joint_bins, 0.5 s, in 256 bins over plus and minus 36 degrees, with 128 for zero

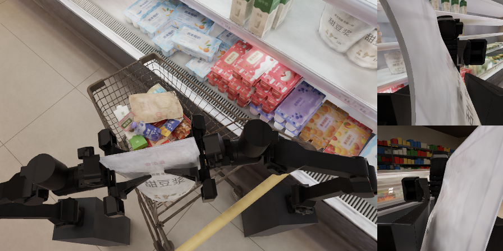R joints 79 78 86 -7 -15 -3, 37 33 647, -8 100 1, 100 7 5, 38. L joints -86 51 66 -11 -3 5, 34 87 635, 13 -99 7, -99 -14 -8, 39. Camera -151 3 1206, 44 -3 -90, -6 -100 0

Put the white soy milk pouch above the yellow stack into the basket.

127 125 124 127 127 128 244 128 128 126 129 128 128 0
